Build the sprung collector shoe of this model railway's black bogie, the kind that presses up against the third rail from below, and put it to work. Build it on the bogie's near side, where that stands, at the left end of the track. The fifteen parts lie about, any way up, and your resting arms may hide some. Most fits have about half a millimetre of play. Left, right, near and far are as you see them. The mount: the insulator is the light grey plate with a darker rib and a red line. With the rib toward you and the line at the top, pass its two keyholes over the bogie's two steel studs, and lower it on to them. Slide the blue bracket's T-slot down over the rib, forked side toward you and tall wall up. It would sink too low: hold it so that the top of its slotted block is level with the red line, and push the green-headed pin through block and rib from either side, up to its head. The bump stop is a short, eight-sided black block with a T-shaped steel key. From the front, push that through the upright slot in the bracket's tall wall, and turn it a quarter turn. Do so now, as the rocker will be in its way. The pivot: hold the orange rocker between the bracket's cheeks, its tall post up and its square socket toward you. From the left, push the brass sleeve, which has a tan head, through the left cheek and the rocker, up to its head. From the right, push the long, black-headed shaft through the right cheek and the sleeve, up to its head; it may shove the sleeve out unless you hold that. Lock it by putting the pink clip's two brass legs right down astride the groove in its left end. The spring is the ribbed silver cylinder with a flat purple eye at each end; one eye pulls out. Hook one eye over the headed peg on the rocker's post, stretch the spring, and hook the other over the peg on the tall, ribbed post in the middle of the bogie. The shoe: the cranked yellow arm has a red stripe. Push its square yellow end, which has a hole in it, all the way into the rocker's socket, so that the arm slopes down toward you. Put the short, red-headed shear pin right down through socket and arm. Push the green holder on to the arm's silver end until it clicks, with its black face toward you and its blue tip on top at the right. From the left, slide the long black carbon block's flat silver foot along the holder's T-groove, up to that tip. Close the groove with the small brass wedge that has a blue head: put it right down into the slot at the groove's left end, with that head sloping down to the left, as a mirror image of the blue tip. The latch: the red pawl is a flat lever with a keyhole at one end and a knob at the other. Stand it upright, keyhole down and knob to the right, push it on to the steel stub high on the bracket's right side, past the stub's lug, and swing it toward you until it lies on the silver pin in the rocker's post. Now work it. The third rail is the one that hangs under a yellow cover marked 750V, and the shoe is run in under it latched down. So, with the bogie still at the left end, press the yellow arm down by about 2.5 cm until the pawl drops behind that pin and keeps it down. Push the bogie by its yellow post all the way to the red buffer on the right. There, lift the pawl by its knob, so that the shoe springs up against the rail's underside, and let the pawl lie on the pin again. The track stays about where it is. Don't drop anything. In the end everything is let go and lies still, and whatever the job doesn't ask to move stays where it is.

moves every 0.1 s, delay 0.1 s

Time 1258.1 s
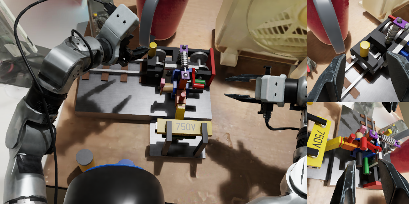C562 R549635333415544528503449586025e572620278 L503636360564549559568499427046e454628300

L493503504500497501500
L493503504500497501500
L493503504500497501500
L493503504500497501500
L493503504500497501500
L493503504500497501500
L494503504500497501500
L494503503500497501500
L494503503
L494503503
L494503503
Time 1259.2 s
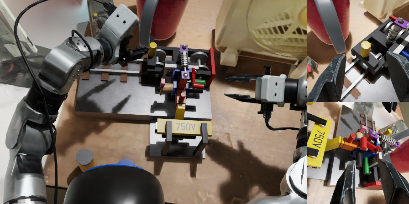C562 R549635333415544528503449586025e572620278 L503636361564549560568500427046e454628300

L494503503
L494503503
L494503503
L494503503
L494503503
L496502502
L497502502
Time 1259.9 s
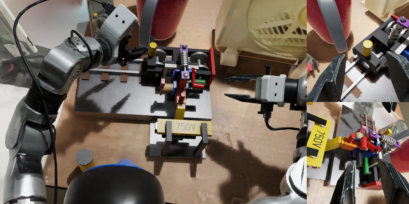C562 R549635333415544528503449586025e572620278 L502636361563549560569500428046e454629300

L497501501
L498501501
L498501501
L498501501
L498501501
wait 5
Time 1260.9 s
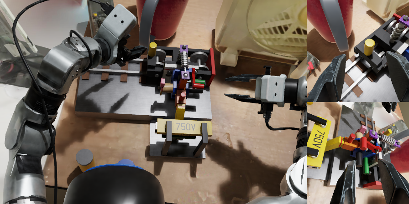C562 R549635333415544528503449586025e572620278 L501636361562550561570500429046e454629300

hold
hold
hold
hold
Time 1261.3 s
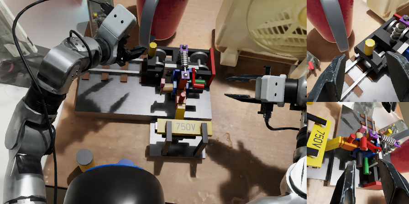C562 R549635333415544528503449586025e572620278 L501636361562550561570500429046e454629300

hold
hold
hold
hold
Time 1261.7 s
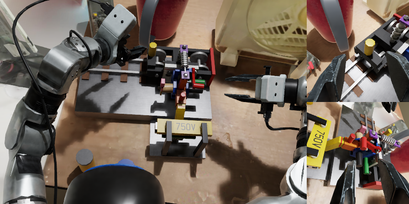C562 R549635333415544528503449586025e572620278 L501636361562550561570500429046e454629300

hold
hold
hold
hold
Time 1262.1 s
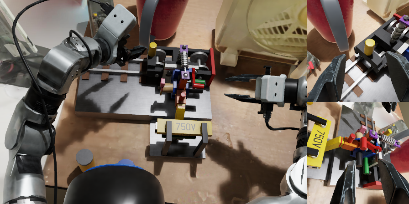C562 R549635333415544528503449586025e572620278 L501636361562550561570500429046e454629300

done
